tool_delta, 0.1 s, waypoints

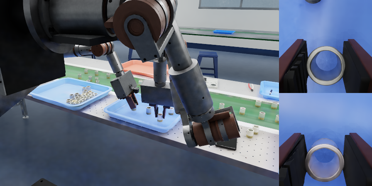R 89 427 842, 7 97 22, 95 1 -31, 24. L -24 433 946, 40 91 -14, -31 -1 -95, 24. Camera 478, 0 37 93, 100 0 0

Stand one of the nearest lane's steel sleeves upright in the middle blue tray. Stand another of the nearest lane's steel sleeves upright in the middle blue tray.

R495501513500502500489 L493502512500500501489
